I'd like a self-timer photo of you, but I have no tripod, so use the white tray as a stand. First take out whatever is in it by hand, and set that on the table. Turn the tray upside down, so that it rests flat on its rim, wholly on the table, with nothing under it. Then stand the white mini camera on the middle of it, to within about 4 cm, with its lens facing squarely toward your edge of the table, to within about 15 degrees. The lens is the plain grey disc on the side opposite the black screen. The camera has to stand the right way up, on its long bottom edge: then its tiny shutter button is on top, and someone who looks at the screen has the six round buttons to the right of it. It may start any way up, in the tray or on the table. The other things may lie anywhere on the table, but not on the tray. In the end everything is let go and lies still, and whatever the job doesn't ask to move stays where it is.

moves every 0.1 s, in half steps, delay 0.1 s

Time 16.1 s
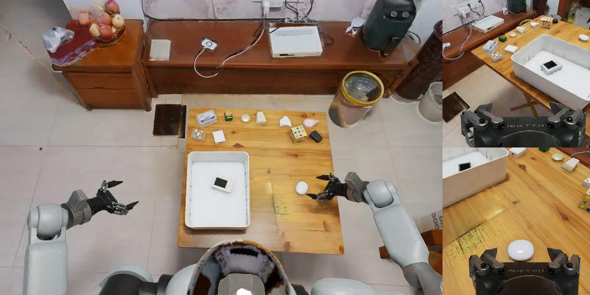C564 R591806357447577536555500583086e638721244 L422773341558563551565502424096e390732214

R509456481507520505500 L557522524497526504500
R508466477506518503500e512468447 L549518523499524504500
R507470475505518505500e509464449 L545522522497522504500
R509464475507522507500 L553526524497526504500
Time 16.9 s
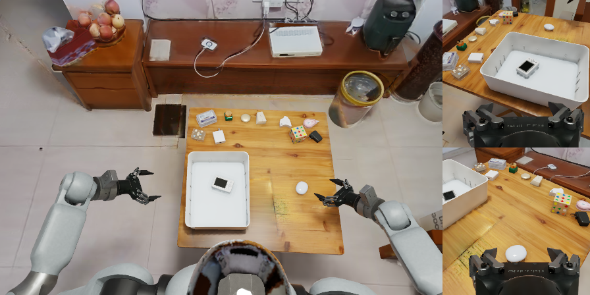C564 R597791351456568558578497562086e642704225 L444782351569567527533503406090e377727241

R505474472505518505500e476518429 L545528520497522504500
R513468474507524507500 L551532523497526504500
R509470475507518507500 L543528520499522504500
R510468477507518505500 L545528522499522504500
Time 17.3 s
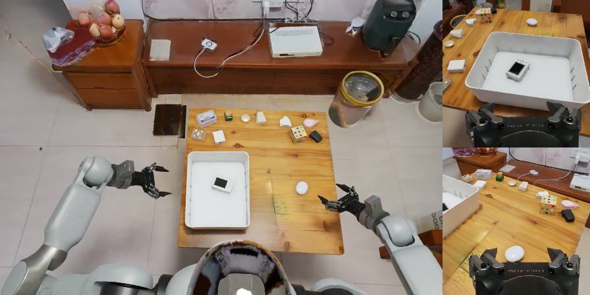C564 R599786346461564567586499551086e637706212 L454788355570570514517503401089e378729258

R514464476507524505500 L553532520497526504500
R510470479507520505500 L547526521498522502500e521510573
R511472486505516505500 L545530520497522504494e523504573
R519472487506514503500 L547536523499526506494
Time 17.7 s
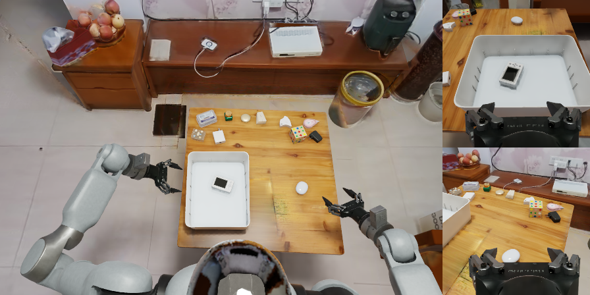C564 R602780342470560574592500538086e630710200 L464794359570572501498502400088e384733272

R514474490506512503500 L548530517499522504495
R507486495502506502500 L546530516497520504500
R498494498 L549536519497526504500e541496578
L546530516498522502500e532486573
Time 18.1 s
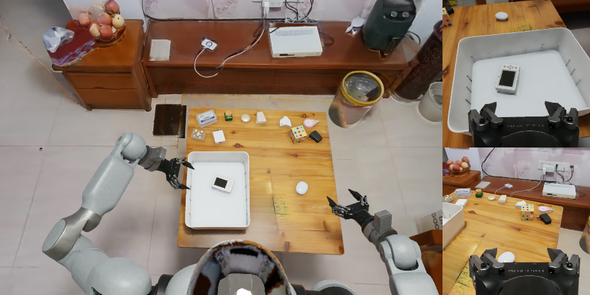C564 R605777341473558577594500533086e626711196 L476800362567573487479502402083e392736287

L538534517499520506500
L546538514499522506500
L551532511497522504500
L535528510498510502500e528484546
